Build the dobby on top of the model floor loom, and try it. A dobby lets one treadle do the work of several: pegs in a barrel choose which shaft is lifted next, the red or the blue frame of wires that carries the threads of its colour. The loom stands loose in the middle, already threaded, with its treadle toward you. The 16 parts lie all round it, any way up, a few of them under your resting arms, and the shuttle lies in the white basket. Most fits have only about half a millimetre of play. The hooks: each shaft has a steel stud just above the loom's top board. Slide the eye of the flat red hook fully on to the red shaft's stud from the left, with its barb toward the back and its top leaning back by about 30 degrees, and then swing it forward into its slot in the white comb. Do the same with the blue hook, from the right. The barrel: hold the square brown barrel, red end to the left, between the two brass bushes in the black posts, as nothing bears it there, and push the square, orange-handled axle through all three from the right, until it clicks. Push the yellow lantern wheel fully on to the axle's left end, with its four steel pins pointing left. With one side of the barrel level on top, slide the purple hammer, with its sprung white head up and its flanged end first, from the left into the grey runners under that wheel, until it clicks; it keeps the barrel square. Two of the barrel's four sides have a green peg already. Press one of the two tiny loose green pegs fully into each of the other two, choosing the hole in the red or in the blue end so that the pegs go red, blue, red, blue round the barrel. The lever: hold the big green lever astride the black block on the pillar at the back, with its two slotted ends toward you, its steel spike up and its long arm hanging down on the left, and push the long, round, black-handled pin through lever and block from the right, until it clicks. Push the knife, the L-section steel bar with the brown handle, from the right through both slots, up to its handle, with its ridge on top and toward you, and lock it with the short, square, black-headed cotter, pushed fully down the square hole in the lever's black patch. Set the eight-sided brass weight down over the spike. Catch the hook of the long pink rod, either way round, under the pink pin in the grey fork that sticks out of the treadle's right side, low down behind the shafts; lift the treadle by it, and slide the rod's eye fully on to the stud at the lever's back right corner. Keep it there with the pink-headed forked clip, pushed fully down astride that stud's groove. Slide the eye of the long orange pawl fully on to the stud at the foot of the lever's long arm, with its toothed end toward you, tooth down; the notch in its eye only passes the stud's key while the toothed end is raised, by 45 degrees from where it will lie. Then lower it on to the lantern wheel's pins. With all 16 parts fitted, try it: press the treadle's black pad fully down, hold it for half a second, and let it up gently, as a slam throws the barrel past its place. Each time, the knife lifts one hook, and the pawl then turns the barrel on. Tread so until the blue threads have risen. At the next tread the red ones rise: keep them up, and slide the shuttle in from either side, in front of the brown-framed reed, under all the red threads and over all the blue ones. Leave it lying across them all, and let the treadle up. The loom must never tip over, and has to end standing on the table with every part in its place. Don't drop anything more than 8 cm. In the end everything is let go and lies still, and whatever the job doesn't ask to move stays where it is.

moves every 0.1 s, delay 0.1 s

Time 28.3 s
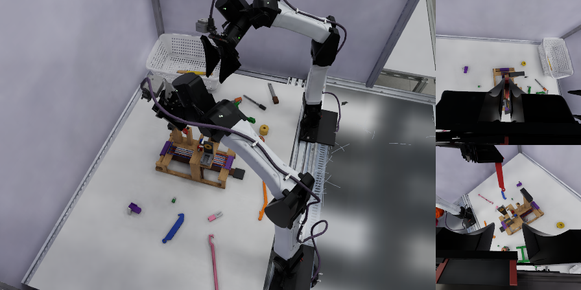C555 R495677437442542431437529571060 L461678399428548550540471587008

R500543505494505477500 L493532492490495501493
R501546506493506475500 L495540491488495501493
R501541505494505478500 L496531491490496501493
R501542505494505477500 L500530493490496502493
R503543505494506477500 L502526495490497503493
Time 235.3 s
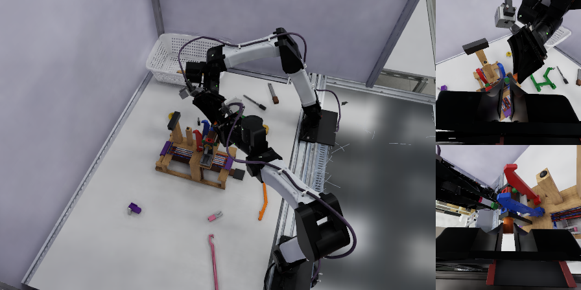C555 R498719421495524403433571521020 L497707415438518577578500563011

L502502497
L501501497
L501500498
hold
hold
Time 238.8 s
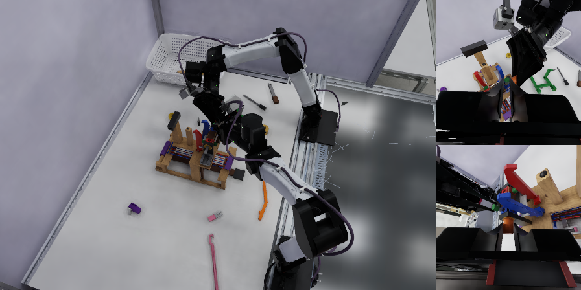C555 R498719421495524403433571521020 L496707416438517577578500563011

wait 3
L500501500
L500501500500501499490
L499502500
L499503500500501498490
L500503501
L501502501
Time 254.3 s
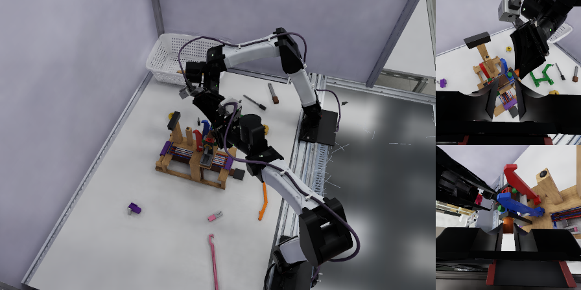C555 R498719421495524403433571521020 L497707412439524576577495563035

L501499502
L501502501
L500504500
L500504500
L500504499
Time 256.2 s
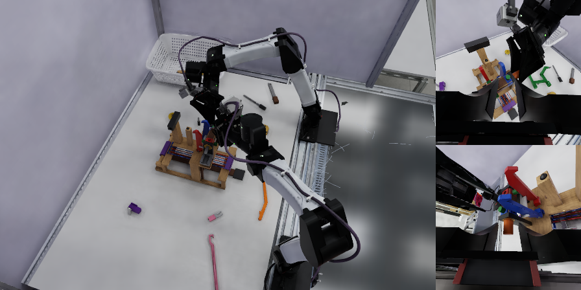C555 R497718421495523403432571520044 L498705413440522577578495562035

R501502501 L499502500
R501502501
R501502501
R498498504
R495493508
R492490511
R490492513
R495500510
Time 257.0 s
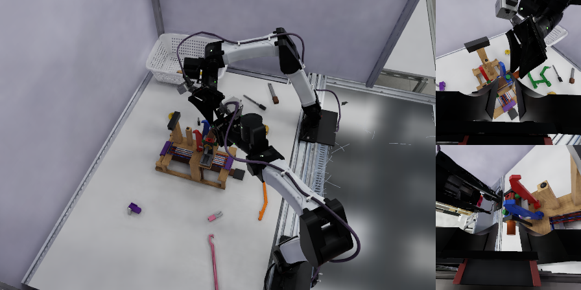C555 R495714422495523403431569520044 L498705413440522577578495562035

R500504506500499496500
R504506502500499497500
R502505501
R500505501
R500505500
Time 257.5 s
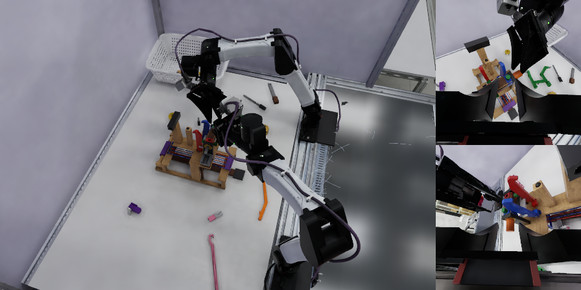C555 R495713424495523403432571521044 L498705413440522577578495562035

R499505500
R499504500
R499503500
hold
hold
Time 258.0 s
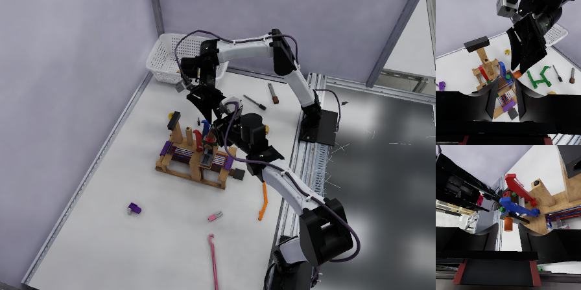C555 R494715424495523403433571520044 L498705413440522577578495562035

hold
hold
R496493504505501500527 L501488491500499499525
R493487508510503500527 L501476482500499497525
R491486510513504499519 L501468478501499496518
R494491511517506496500 L494460469504498492500
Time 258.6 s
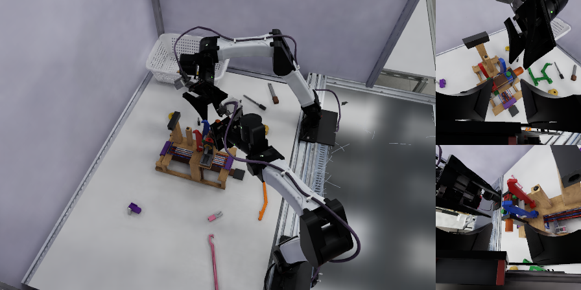C555 R493711425494526404430568523070 L498707411441526576578495562059

R495497513519508493500 L486461461507496487500
R496503512518508491500 L485473463505496486500
R492504516520511491500 L486489465505497481500
R490506519521514490500 L489500469506498478500
R487509523523518490500 L487508470508498475500
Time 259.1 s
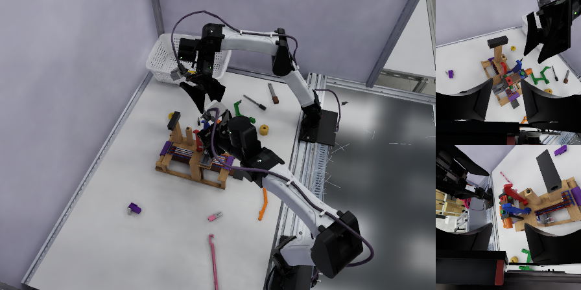C555 R489706429487543411432562540070 L491699398439532573572482567060

R486510526523520491500 L486509472510496474500
R484513528523522491500 L488510479512497475500
R481512529522523493500 L489514484513497475500
R477513531521524495500 L488522488513496474500
R474516532521525496500 L489528489513496474500
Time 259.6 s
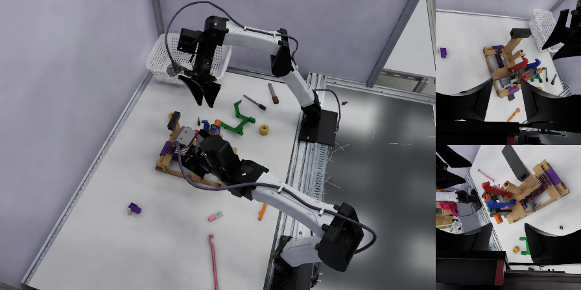C555 R486708436476564427448555565070 L482705387443542571556456570060

R470519533520526497500 L490535490513495474500
R467520534520527499500 L489535491514495475500
R464523535520527500500 L489534493515494477500
R463524536520528501500 L489533495516493478500
R470521528515522501500 L493519499513496486500
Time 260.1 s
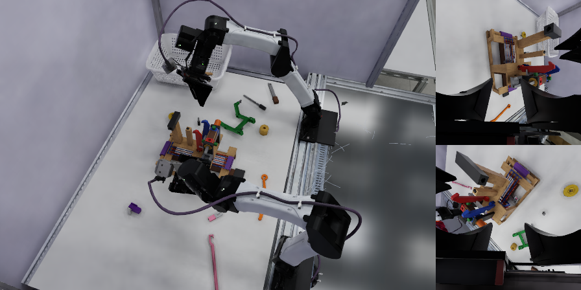C555 R479714446464578449469541586070 L477722381452551571529433568060

R470526529515522501500 L496504502510498493500
R469530530515523501500 L497490504507500500500
R466537533516524501500 L497487504506501502500
R463540534517525502500 L498490502504501502500
R468534528514521503500 L499491501503500502500
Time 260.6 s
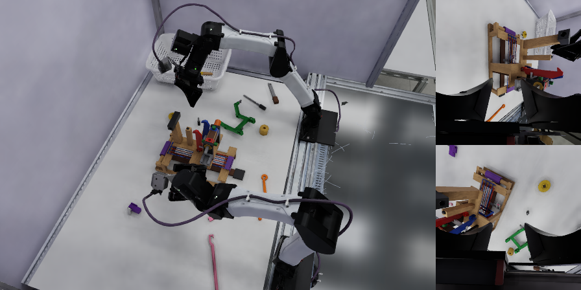C555 R472723455457586471489527596070 L476727381455551573519425564060

R469535527514520504500 L498493500
R470535526514520505500 L499495499
R469536526514519506500 L499496499
R469541524514518505500 L500497499
R470542522513516505500 L501497499
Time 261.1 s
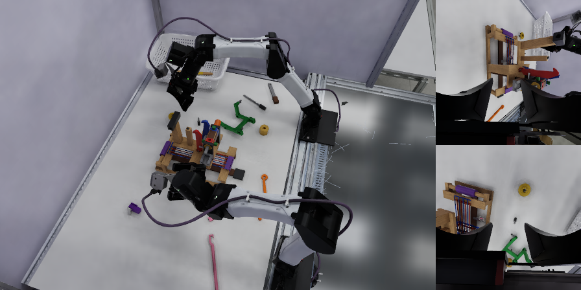C555 R465736463455589491507514599070 L475725381454549574520424562060

R472539520512515506500 L501498499
R477530516511513506500 L501498499
R479524513509511506500
R479518511507509507500
R481517509506507506500
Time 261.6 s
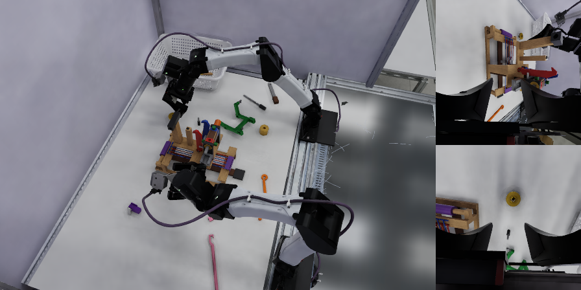C555 R460749468454589503517505598070 L476724381454548575520424562060

R484518509505507505500
R486516508505506504500
R487514508505506504500
R488513508505506504500
R488512509505506504500
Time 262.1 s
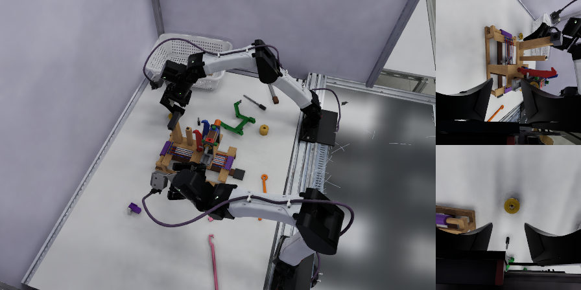C555 R457754469453588505518504598070 L475724381454548575520424562060

R488512509505507504500
R490510509505506504500
R491507508504506504500
R491504507504506504500
R492503507504506504500
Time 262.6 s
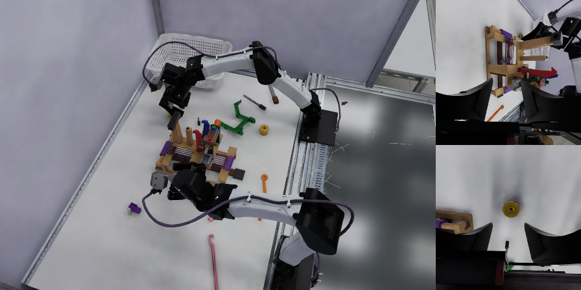C555 R456757469453588506519503598070 L476724381454548575520424562060

R493503507504506504500
R493503507504506504500
R494503506504505503500
R495501504503503502500
R496500501
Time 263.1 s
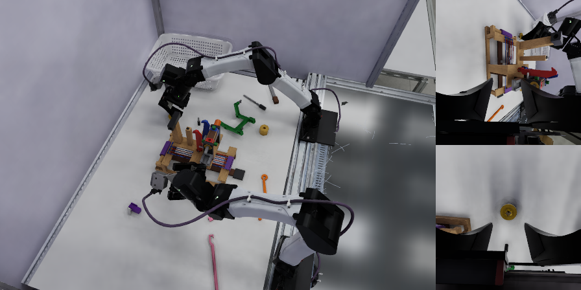C555 R454758471451587511523501597070 L476724381454548575520424562060

R499500499
R500500498
R500500498
R501500498
hold
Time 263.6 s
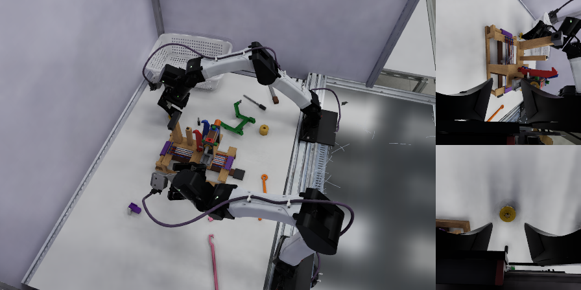C555 R454758471451586513524500597070 L476725381454548575520424562060

hold
R497504499
R494508500
R491512500499500500500
R489510500
R490502501
R488497501499500504500
R487495501499500504500
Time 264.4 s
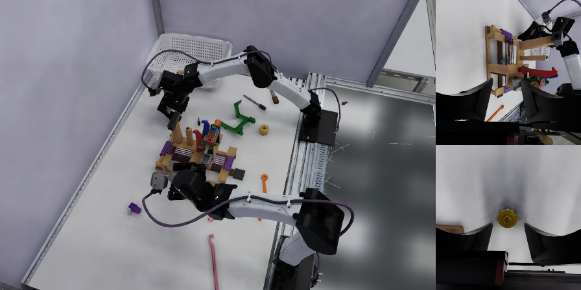C555 R453765471454588512524499597070 L476725381454548575520424562060

R487495501499500504500
R488497501499500504500
R491499502
R491498502499500503500
R490498502
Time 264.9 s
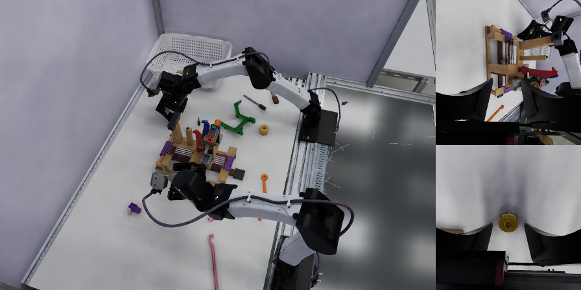C555 R451766471453587512524499597070 L476725381454548575520424562060

R491497502
R493496502
R495496502
R496496502
R496496502
R495496502
R496496502
R496496502
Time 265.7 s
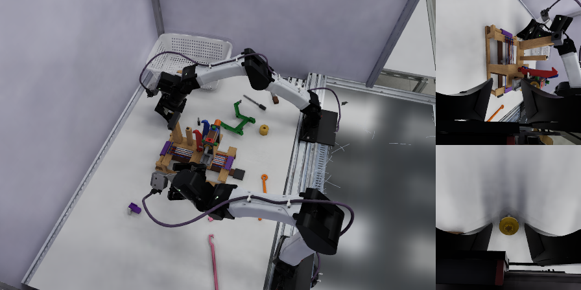C555 R450767471452587512524500597070 L476725381454548574520424562060

R498496502
R498496501
R498497500
R499497500
hold
hold
